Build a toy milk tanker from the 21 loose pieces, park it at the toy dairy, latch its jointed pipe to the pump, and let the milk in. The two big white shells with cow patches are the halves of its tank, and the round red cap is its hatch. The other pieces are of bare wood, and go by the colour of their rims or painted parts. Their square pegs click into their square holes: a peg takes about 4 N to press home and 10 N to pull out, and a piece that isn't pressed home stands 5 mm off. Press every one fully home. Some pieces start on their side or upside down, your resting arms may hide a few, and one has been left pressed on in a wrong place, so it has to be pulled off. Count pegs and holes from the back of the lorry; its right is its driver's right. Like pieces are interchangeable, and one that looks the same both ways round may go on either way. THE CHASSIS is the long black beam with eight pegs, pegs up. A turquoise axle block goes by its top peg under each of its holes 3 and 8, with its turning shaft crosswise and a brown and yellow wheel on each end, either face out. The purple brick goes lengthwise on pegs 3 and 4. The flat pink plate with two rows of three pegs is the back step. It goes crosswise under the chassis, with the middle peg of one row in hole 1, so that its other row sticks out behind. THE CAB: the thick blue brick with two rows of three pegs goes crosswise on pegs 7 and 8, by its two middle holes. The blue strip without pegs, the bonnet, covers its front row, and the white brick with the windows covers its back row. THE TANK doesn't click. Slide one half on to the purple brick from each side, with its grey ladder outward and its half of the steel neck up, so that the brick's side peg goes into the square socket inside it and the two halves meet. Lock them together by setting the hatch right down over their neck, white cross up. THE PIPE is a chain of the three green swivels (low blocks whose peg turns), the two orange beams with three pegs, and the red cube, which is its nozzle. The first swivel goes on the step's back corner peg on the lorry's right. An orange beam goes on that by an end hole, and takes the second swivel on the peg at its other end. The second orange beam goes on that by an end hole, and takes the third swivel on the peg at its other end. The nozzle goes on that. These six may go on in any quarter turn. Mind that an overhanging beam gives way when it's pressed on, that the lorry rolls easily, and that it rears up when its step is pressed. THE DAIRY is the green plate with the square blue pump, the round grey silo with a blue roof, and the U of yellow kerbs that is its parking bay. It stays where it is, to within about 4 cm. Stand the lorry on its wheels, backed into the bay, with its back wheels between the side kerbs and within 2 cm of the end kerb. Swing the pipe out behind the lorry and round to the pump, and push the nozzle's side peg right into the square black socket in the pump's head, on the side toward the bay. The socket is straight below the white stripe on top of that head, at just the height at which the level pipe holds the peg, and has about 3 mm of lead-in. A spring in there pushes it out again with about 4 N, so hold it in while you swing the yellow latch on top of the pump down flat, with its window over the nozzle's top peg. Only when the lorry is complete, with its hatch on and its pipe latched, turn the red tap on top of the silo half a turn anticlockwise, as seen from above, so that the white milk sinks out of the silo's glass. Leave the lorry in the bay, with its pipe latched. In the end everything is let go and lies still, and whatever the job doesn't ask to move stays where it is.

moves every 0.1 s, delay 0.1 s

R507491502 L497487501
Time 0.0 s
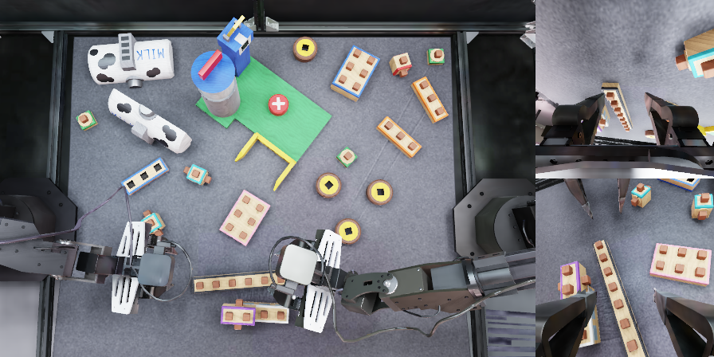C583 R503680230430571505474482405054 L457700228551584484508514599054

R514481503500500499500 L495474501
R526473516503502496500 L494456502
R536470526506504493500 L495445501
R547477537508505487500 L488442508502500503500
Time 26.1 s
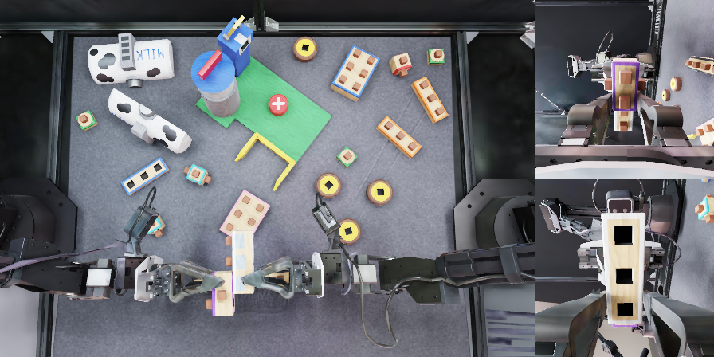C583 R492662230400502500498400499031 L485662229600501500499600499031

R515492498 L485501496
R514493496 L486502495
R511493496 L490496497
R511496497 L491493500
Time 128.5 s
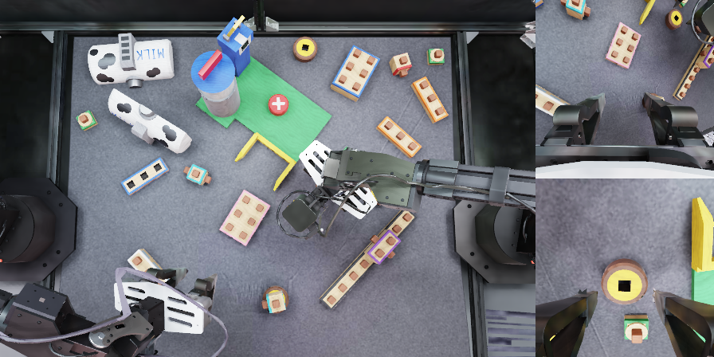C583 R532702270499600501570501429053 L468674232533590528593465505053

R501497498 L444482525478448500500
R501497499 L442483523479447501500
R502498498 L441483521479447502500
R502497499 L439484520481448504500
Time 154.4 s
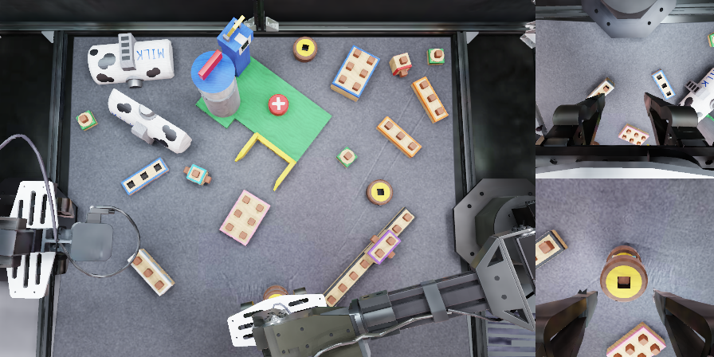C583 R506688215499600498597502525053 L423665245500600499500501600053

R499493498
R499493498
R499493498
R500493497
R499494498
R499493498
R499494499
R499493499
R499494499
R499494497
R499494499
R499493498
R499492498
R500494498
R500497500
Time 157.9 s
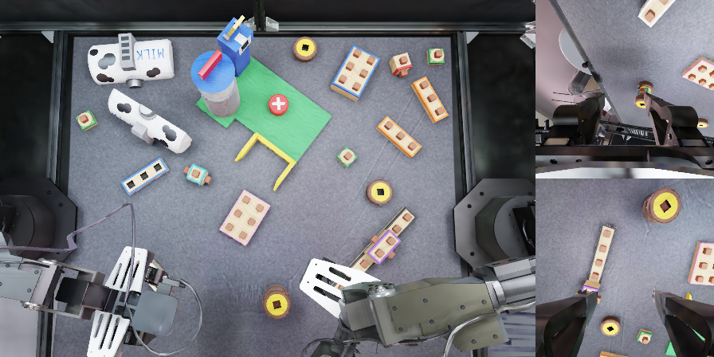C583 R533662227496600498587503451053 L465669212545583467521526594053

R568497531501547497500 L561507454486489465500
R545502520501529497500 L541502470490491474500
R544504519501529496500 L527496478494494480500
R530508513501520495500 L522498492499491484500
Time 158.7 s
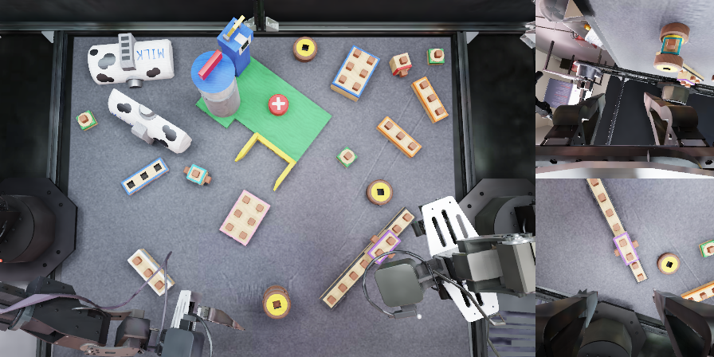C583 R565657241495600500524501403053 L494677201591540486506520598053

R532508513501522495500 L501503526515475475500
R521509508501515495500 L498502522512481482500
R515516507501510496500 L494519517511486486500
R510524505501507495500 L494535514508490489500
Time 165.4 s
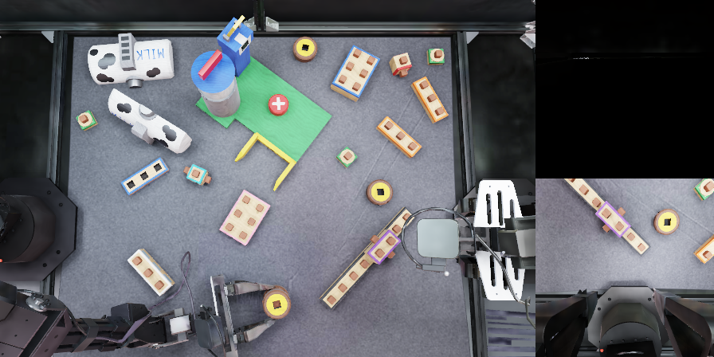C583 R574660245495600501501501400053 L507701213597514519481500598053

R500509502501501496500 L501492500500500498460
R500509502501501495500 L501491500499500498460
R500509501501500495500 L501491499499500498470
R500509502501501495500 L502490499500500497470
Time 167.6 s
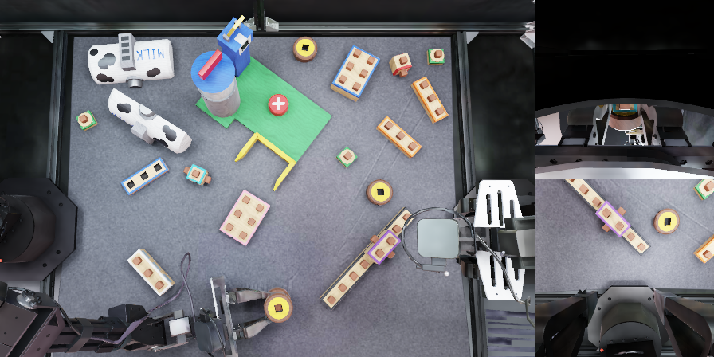C583 R574660245495600501501501400053 L508694213597514518482500598031

R500509502501501495500 L501447484503511506490
R499509501501500495500 L503453468506520512490
R500509501501500495500 L500467452510533518490
R500509501501500496500 L499478444512541521490
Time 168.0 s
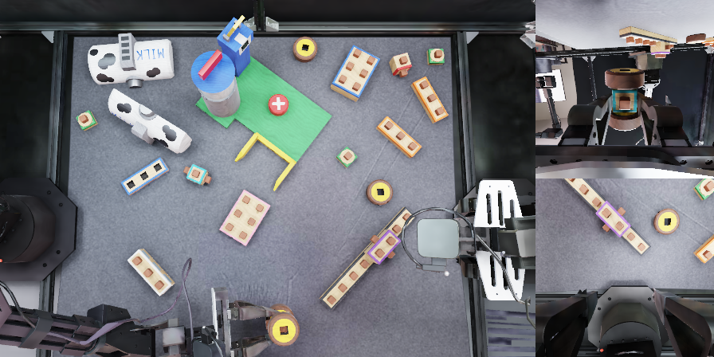C583 R574660245495600501501501400053 L508682205597524503499493600031

R500509502501501496500 L489484449517544523490
R500509501501500496500 L479485459523544522490
R499509501501501496500 L468488479530541522490
R500509502501501495500 L462489495535538521490
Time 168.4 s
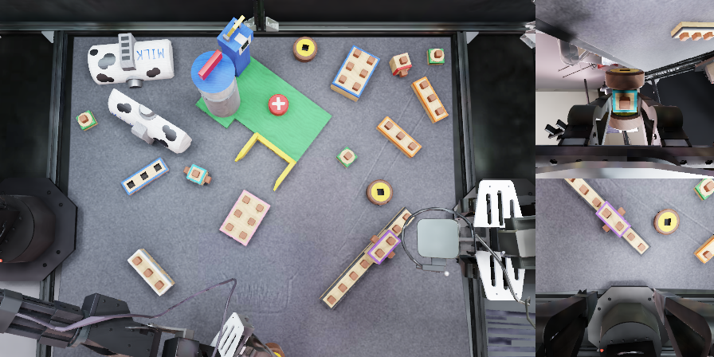C583 R574660245495600501501501400053 L501681186570561462560480578031

R500509502501500495500 L458491519539536520490
R500509502501501495500 L456493537538534520490
R500509502501501496500 L457494551534529521490
R500509501501501495500 L459495558532524521490
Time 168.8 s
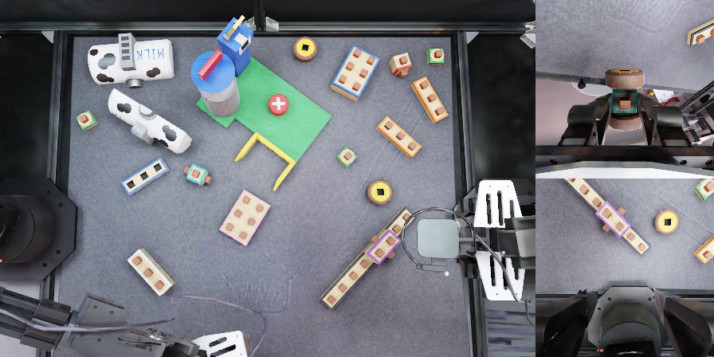C583 R574660245495600501501501400053 L484683196532592475592476531031

R500509501501501496500 L461496562530519520490
R500509501501500495500 L464496564529516518490
R500509502501500496500 L471507552523512515490
R500509502501501495500 L478517543518508511490
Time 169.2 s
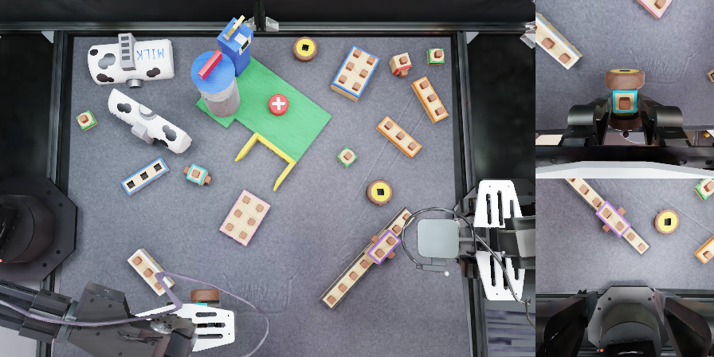C583 R574660245495600501501501400053 L471685217505600505600495503031

R500509502501501495500 L487527525510504506490
R500509502501501496500 L492535511504502504490
R500509502501501496500 L497533503
R500509501501501496500 L497528501
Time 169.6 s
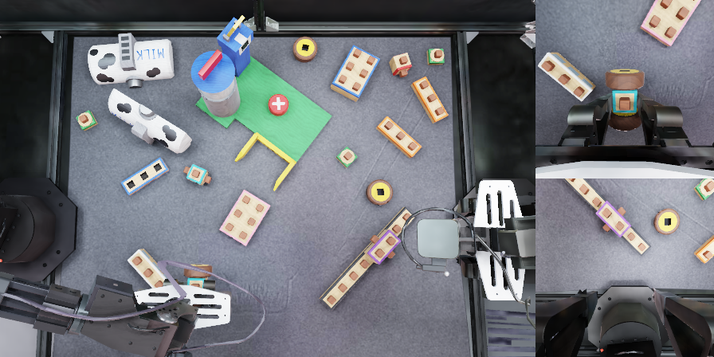C583 R574660245495600501501501400053 L468694223500599513600500499031

R500510501501501495500 L497518502
R500509502501501495500 L497509502
R501510502501500495500 L497504502
R500509501501500496500 L496503502
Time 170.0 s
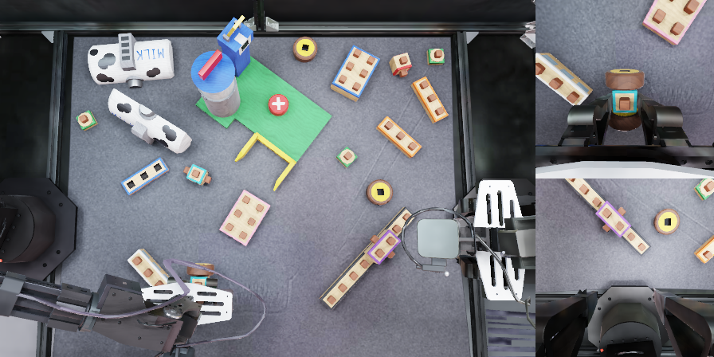C583 R574660245495600501501501400053 L468698223500599513600500498031

R499509501501501496500 L497502502
R500509502501501496500 L496502502
R500509502501501495500 L496503502
R499508502501501496500 L497502501
R500509501501501495500 L497502502
R500509502501501496500 L497502502
R500509501501500496500 L497502502
R500509501501500495500 L497501501
R499509502501501496500
R499509502501501496500
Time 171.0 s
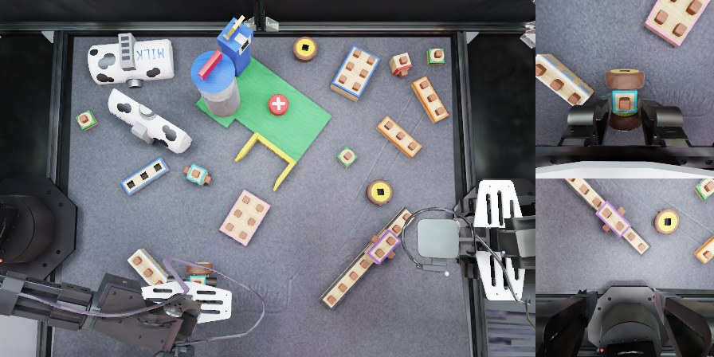C583 R574660245495600501501501400053 L467699223500599513600501498031

R499509501501501496500
R500509501501501496500 L498506501501498500490
R500509501501500496500 L498510501
R500509502501500495500 L498511500501498499490
R500510501501501495500 L499509501
R500509502501501496500 L500508499
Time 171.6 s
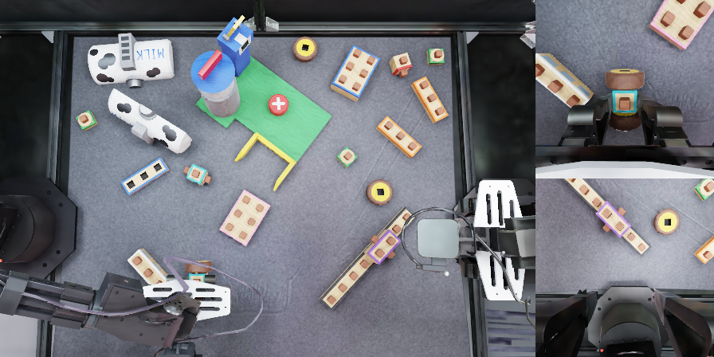C583 R574660245495600500501501400053 L467702224500599514600500502031

R500509502501500495500 L500508499
R500509501501500495500 L500509499
R499508502501501496500 L500509500
R501509501501501495500 L500507499
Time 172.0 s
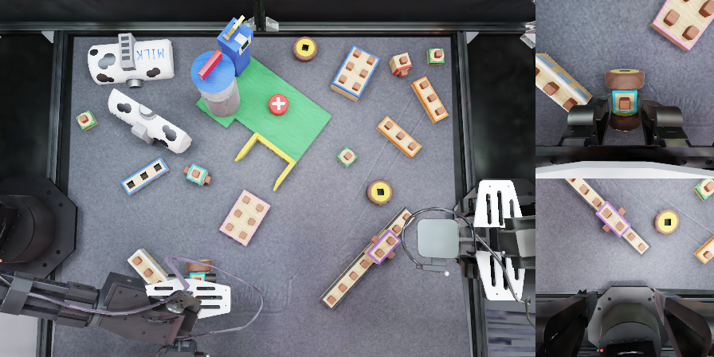C583 R574660245495600501501501400053 L467705224500599514600500502031

R500509502501501496500 L500504500
R500509502501501496500
R500509501501501496500
R500509502501501495500
R500509502501501495500
R500509501501501495500
R499509501501500496500
R499509502501500496500
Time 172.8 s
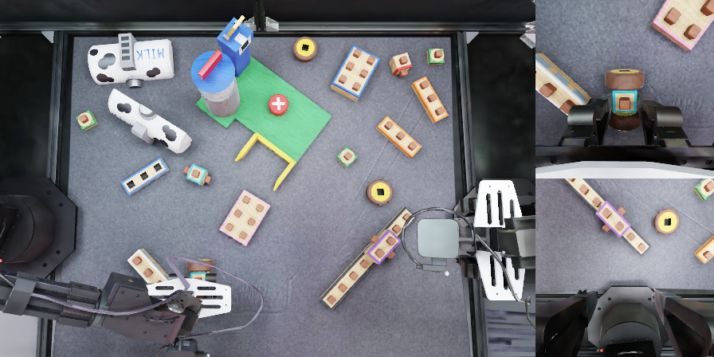C583 R574660245495600501501501400053 L467705224500599514600500502031

R500509501501501496500
R500509501501501495500
R500509501501501495500
R500509502501501496500
R500509501501500495500
R499509501501500496500
R500509501501501495500
R500509501501501495500
R501510501501500495500 L499501500500500501524
R500509501501500496500 L499501500500500501524
R500508501501501496500 L500500500499500500520
R500509502501501495500 L500498499
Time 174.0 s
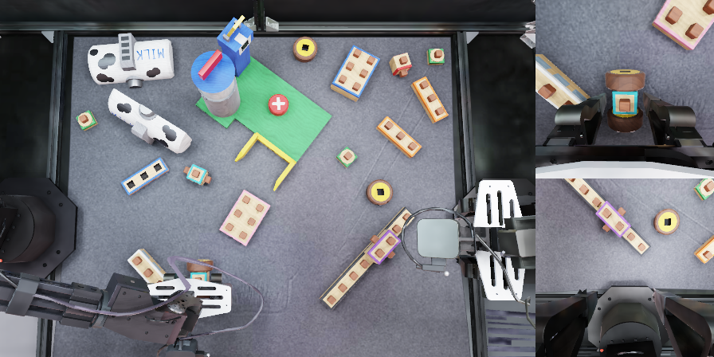C583 R574660245495600501501501400053 L467706224499599515600500502052

R499509501501500496500 L500498499
R500509501501500496500 L499497500
R499509502501501496500 L500497500
R500509501501501495500 L500489500
R500509501501501495500 L500481500
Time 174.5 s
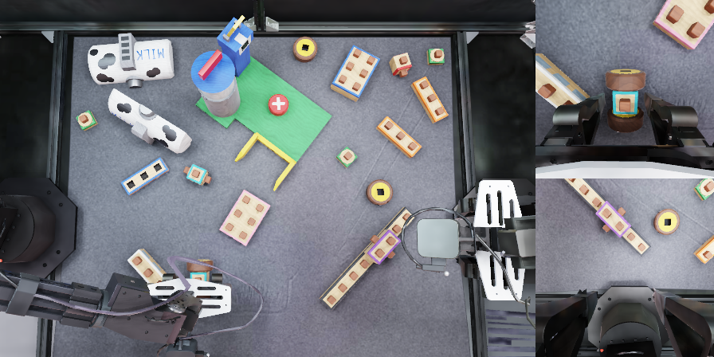C583 R574660245495600501501501400053 L466707224499599514600501502053

R500509501501500496500 L502473500
R500509501501500496500 L505467498
R500509501501501496500 L505467498499500497500
R500509501501501495500 L506468498499500497500
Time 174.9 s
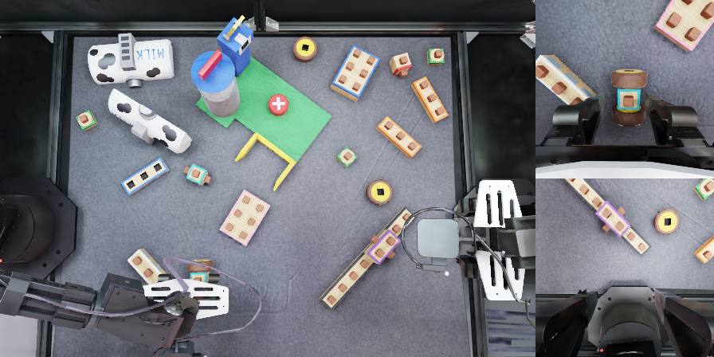C583 R574660245495600501501501400053 L465701224497599515600503502053

R500510502501501495500 L506476498499500497500
R500509502501501496500 L505483498498500497500
R500509502501501496500 L504487498498500497500
R500509501501500496500 L505487498499500497500
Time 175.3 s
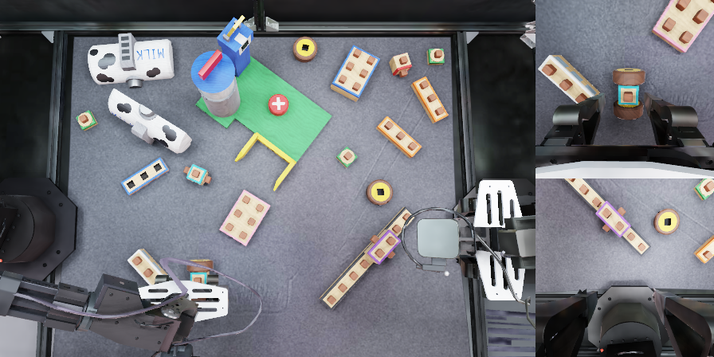C583 R574660245495600500501501400053 L465697224497599515600503502053

R499509502501501496500 L505488498499500497500
R500509502501501495500 L505489498498500497500
R500509502501501495500 L505489497498500497500
R500509501501501496500 L504490498499500497500
R500509502501501495500 L505489498499500497500
R499509502501500496500 L505489498499500497500
R499509502501501496500 L504489498498500497500
R499509501501501496500 L505489498499500497500
R500509501501501495500 L505489499499500497500
R500509501501500496500 L505490498499500497500
R500509501501500496500 L505489498499500497500
R500509502501501496500 L505490499499500497500
R497508512502495495500 L505477498499500497500
R494506522503488496500 L504464499499500497500
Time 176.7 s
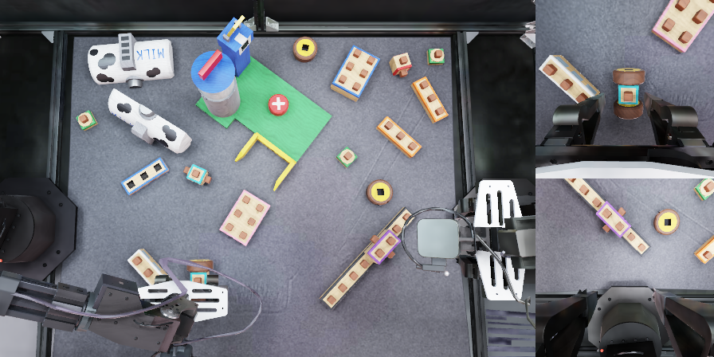C583 R574660246495600501505501400053 L465696225497599515600503502053

R488504540505479496500 L497452502498494496500
R481501552506473497500 L492447506497488495500
R472503561507469496500 L474450517495469494500
R464503566508468496500 L460456526494453493500
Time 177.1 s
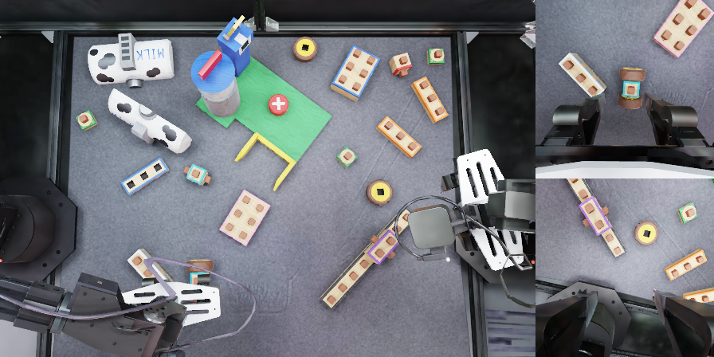C583 R569659261494600506539508408053 L462682226498599513598499519053

R459506566507470494500 L448462533494445493500
R456509565506473494500 L441467534494443495500
R455511564505475494500 L438471533494443496500
R456512565505477493500 L437474532494443496500
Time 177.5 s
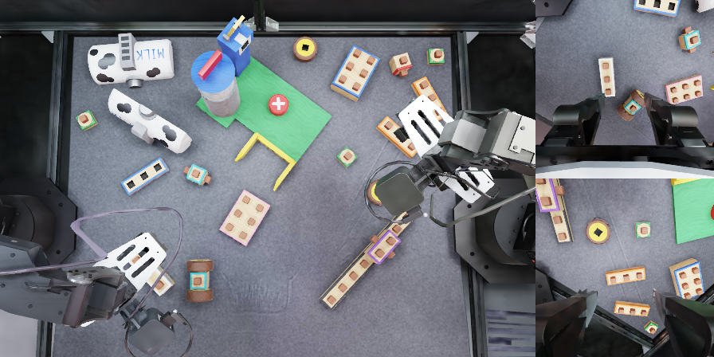C583 R555659283495599513571513431053 L442670237498600506560496580053

R457513565504479493500 L443478526494449497500
R458515565504480493500 L449483523495454498500
R459516566503482492500 L465497515496469499500
R461515567503482492500 L479509509498482500500
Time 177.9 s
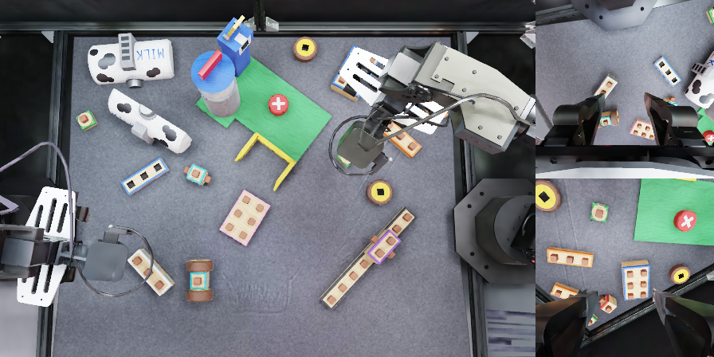C583 R539660305496598518588512455053 L425664245500600500506500600053

R463517568503483492500 L491508504499492500500
R466516569503484492500 L497504501500497500500
R467519568502484492500
R468519567502484492500
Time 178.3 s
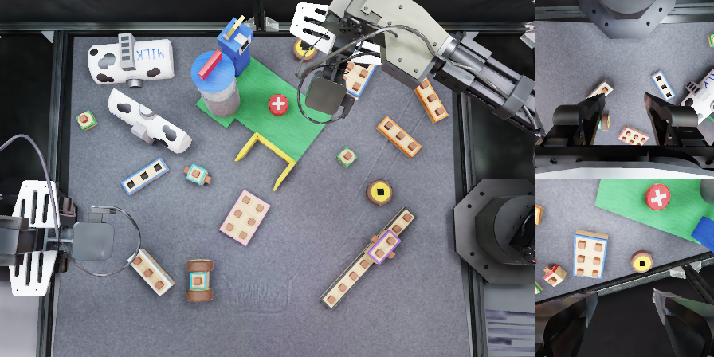C583 R525663328499598522597506477053 L423666246500600500500500600053

R480536547502490494500
R492551526501496496500
R498562512
R502566504
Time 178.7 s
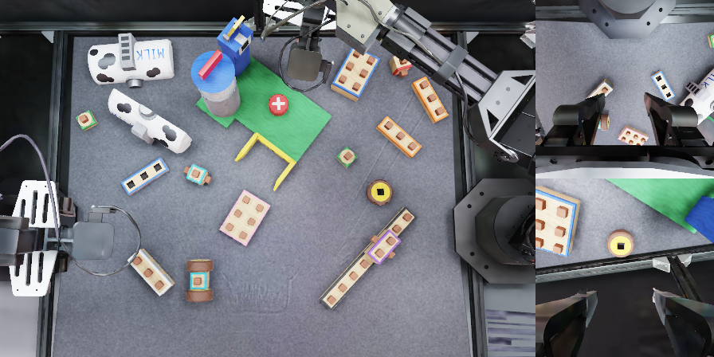C583 R518676340501597524599502487053 L423666246500600500500500600053

R505562501
R505556500
R505547501
R506541500
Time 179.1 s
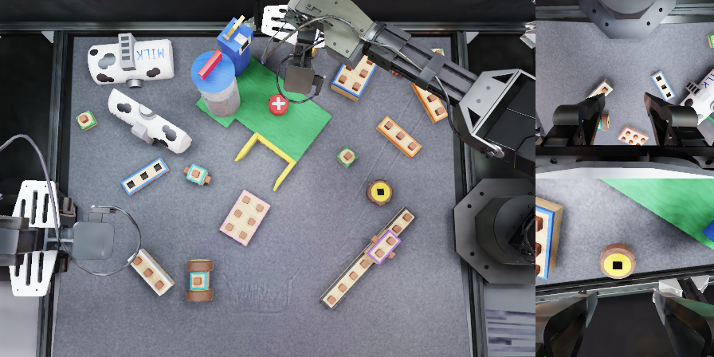C583 R518693341501597525599502487053 L423666246500600500500500600053

R505528498
R506517498
R505513497
R506512498
